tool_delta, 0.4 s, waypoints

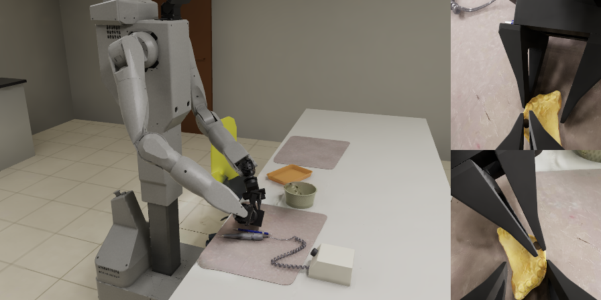R 126 867 1538, 27 53 81, 93 6 -35, 34. L 142 854 1561, 19 67 -72, -97 23 -5, 5. Base. Camera 884, 0 34 94, 100 0 0

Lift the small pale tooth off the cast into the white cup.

R500500500500500500496 L500500500500500500498 B500500500
